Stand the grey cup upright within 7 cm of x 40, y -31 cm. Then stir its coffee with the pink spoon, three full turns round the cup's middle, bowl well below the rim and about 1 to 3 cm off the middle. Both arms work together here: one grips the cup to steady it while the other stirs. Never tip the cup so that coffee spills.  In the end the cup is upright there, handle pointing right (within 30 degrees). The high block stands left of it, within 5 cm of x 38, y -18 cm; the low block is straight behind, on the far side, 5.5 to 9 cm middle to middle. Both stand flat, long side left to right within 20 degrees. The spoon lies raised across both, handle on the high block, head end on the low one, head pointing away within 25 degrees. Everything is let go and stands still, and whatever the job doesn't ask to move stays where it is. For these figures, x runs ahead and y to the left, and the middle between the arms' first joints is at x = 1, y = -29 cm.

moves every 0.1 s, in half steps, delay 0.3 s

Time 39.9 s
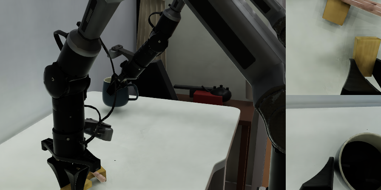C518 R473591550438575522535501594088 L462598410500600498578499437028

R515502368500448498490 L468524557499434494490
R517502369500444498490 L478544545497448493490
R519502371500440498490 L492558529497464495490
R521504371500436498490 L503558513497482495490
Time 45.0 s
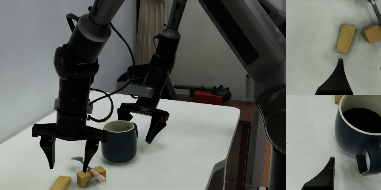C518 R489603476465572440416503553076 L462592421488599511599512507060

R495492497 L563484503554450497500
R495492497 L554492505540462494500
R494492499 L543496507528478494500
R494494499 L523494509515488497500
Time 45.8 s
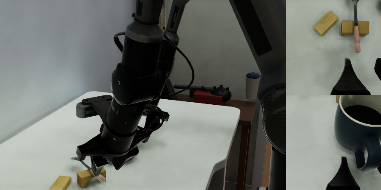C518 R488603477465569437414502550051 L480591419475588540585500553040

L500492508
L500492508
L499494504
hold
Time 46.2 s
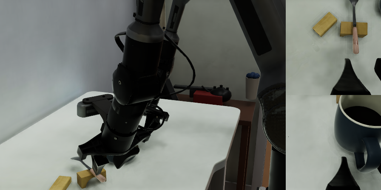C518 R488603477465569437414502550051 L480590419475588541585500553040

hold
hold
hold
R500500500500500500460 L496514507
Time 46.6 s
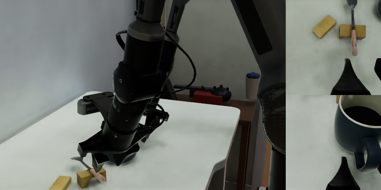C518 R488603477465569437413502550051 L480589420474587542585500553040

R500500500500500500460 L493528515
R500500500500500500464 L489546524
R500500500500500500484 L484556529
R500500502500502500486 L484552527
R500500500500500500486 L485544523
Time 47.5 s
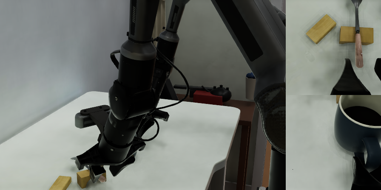C518 R488603477465569437413502550015 L478598424474587542584499554040

L497508504
L499508504
L499508504
L499508504
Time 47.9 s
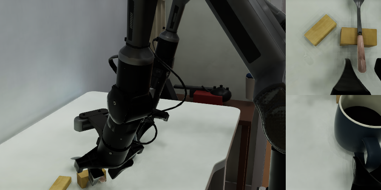C518 R488603477465569437413502550015 L477600425474587542584499554040

L498506502
L498504502
L500502502500500500460
L500502500500500500460
L500500500500500500475
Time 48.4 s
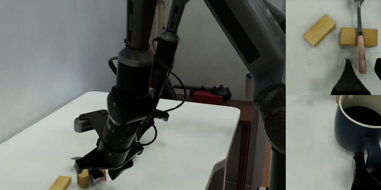C518 R488603477465569437413502550015 L477601426474587542584499554040

L500500500500500500489
L500500498500500500489
L500500500500500500489
L500482500
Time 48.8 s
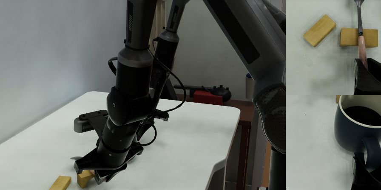C518 R488603477465569437413502550015 L476601426474587542584499554011

L500466498
L500450498
L503442496
L507460495
L510480492
L510494492
L508496491
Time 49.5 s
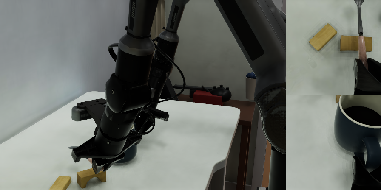C518 R488603477465569437413502550015 L475594427473586542584500554011

L508496493
L508496493
L505496495
L502496498
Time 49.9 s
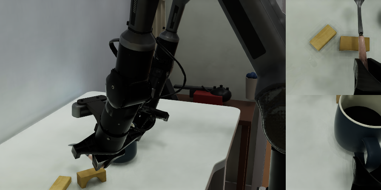C518 R488603477465569437413502550015 L476593427473587542584500554011

L502498500
hold
hold
hold
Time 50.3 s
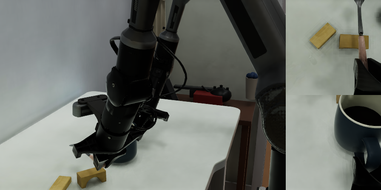C518 R488603477465569437413502550015 L476593426474587542584500554011

hold
L500488502502492498490
L501476504505486495490
L502456511509470486490
L503442517515456477490
L503436523517442469490
L500434531519434465490
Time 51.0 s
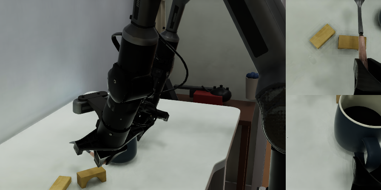C518 R488603477465569437413502550015 L477590427474587542582498557011

L501436535520432463490
L501440533518428461490
L501444533519428459490
L502448531517430459490
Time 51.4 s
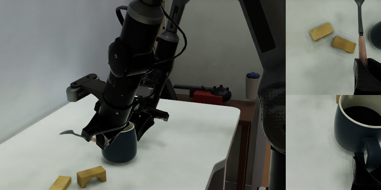C518 R488603477465569437413502550015 L477580430475588541560481578011

L502452531517436459490
L503452533518436455490
L503454533521438449490
L503456533523440448490
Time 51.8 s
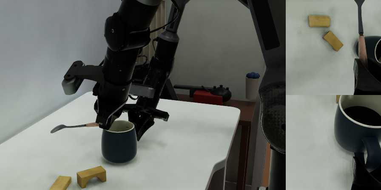C518 R488603477465569437413502550015 L477571435479589539520464591011

L502456531524444444490
L499456533524446442490
L501458535525448438490
L503462535526452436490
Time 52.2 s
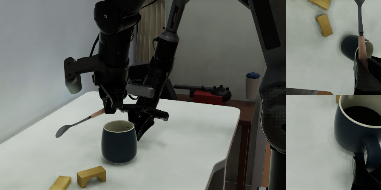C518 R488603477465569437413502550015 L478565440488590542483457589011

L507466536524456433490
L506466538524460432490
L508464542527462430490
L507462546529466430490
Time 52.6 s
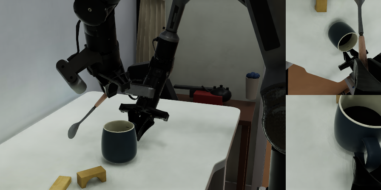C518 R488603477465569437413502550015 L477557445504584554441458569011

L509460555531470429490
L510456561533474427490
L510464571530486445490
L510474578524498464490
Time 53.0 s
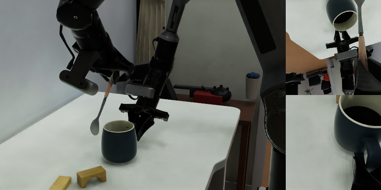C518 R488603477465569437413502550015 L478551451520571568416476549011

L506512558516502481490
L506548538508504489490
L504576519504502493490
L500586510
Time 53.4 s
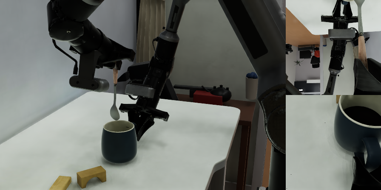C518 R488603477465569437413502550015 L479547462531554579409493540011

L496584509
L494584507
L492568507
L493552505
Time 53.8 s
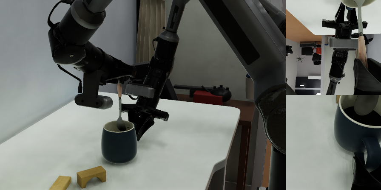C518 R488603477465569437413502550015 L480558464534551579409497542011

L493530505
L491514506
L491506504
L491504504
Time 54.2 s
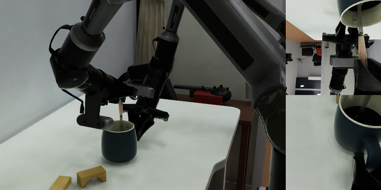C518 R488603477465569437413502550015 L481569464535551578409497542011

L491504504
L491504504
L493504505
L496502501
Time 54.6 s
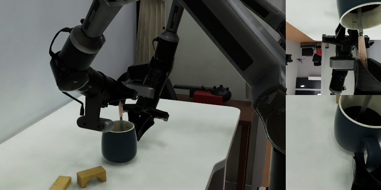C518 R488603477465569437413502550015 L481570465535551579409497542011

L496500501
hold
hold
hold
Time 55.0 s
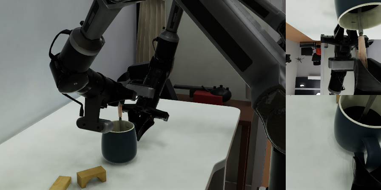C518 R488603477465569437413502550015 L480570465534551579409496541011

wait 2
L494504509
L486506518
L502506521
L525506517
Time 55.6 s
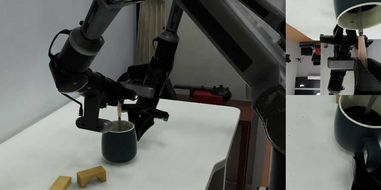C518 R488603477465569437413502550015 L480570465534550579409496541011

L541506498
L549506482
L532500466
L513492458
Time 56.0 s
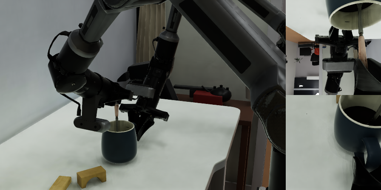C518 R488603477465569437413502550015 L479571468533550580408496540011

L488490461
L470490465
L462490484
L463488501
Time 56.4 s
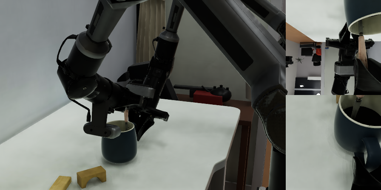C518 R488603477465569437413502550015 L483573463534551579409497541011

L475490521
L489496534500506498490
L512498539499506496490
L528498543498506498490
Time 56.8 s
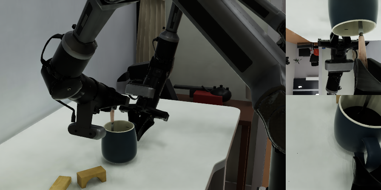C518 R488603477465569437413502550015 L475571461531551580408494539011

L545498530
L555502520
L554504497
L549496480
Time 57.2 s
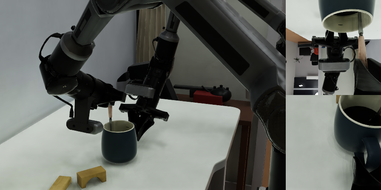C518 R488603477465569437414502550015 L475571467533550580409495540011

L530492465
L515492458
L490492461
L473490464
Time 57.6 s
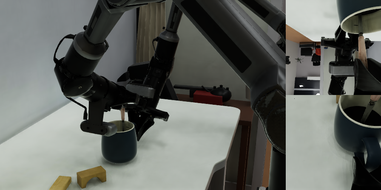C518 R488603477465569437414502550015 L482573466534551579409497541011

L463490482
L462488496
L472490519
L487496532
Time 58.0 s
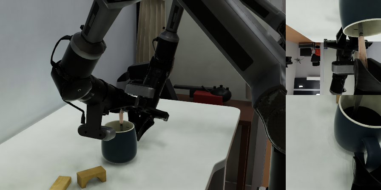C518 R488603477465569437414502550015 L480573461532551580408496540011

L510498539499504496490
L526498542
L544498534
L554502524
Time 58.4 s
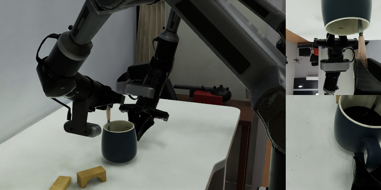C518 R488603477465569437414502550015 L473571464532550580408495540011

L553502501
L551498482
L532492466
L517492459
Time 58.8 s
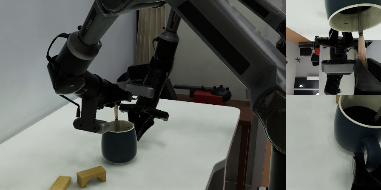C518 R488603477465569437414502550015 L479572468533551579409497541011

L492490460
L473490464
L463490480
L462488494
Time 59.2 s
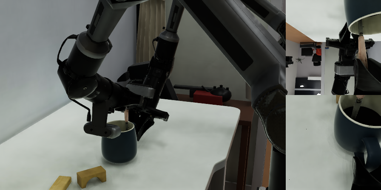C518 R488603477465569437414502550015 L484573464534551579409497541011

L472490519
L485494532500506498490
L508498539499506496490
L526498544499506496490
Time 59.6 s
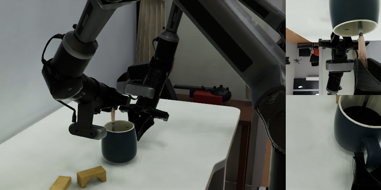C518 R488603477465569437414502550015 L475571461531551580408494539011

L544498534
L554500524
L555504499
L550498484
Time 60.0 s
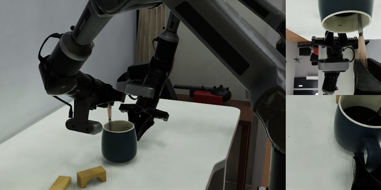C518 R488603477465569437414502550015 L475571467533550580409495540011

L531490470
L514488462
L493478476
L475468491
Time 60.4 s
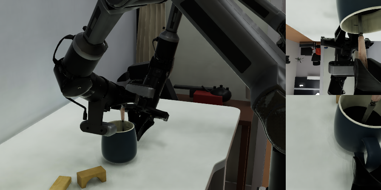C518 R488603477465569437414502550015 L482573467534551579409498541011

L479448502
L488432508
L503402507
L507380504
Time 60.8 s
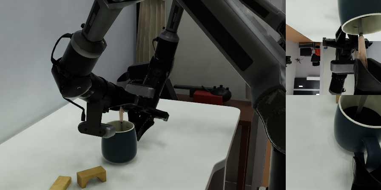C518 R488603477465569437414502550015 L480571463533551579408497540011

L512392500
L513412499
L515448499
L515472499
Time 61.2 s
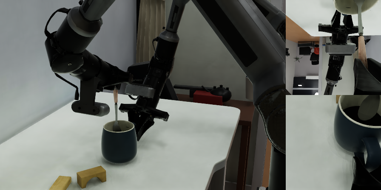C518 R488603477465569437414502550015 L478558464532551580408496539011

L515484499
L514486501
L514486501
L512488500
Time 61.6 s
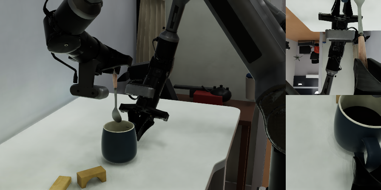C518 R488603477465569437414502550015 L478551464532550580408496539011

L508492500
L504496501
hold
hold
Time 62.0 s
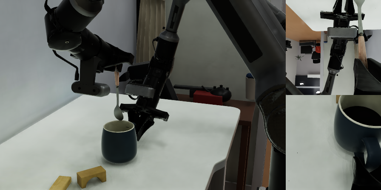C518 R488603477465569437414502550015 L479549464534550580409496541011

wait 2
R500500500500500500536 L497500485498498502490
R500500500500500500536 L492498470497494504490
R506490509500504500528 L481500433494492521490
R510480519500506500508 L467504403490490541490
R525458536500512498500 L452508388485492560490
